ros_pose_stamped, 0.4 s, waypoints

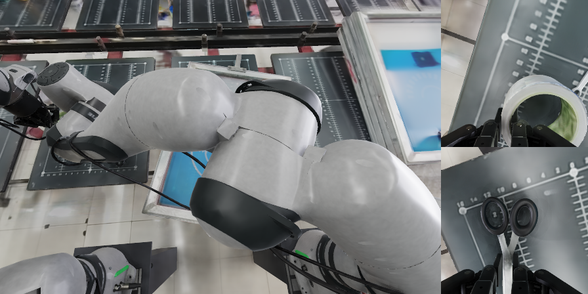R 410 306 27, 0 0 -100, 32 95 0, 17. L 480 543 56, 0 -1 -100, 34 -94 1, 15. Camera 82 3 703, 40 -7 -92, -8 -100 4
right_pose: {position: {x: 0.4096, y: 0.3064, z: 0.0266}, orientation: {x: 0.163, y: 0.987, z: -0.002, w: 0.001}}
right_gripper: {position: 0.0174}
left_pose: {position: {x: 0.4802, y: 0.5431, z: 0.0564}, orientation: {x: 0.985, y: 0.173, z: 0.001, w: 0.003}}
left_gripper: {position: 0.0148}

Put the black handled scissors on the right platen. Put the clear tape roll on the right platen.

right_pose: {position: {x: 0.4090, y: 0.3039, z: 0.0407}, orientation: {x: 0.163, y: 0.987, z: -0.004, w: 0.000}}
right_gripper: {position: 0.0001}
left_pose: {position: {x: 0.4798, y: 0.5428, z: 0.0678}, orientation: {x: 0.985, y: 0.174, z: -0.001, w: 0.000}}
left_gripper: {position: 0.0000}
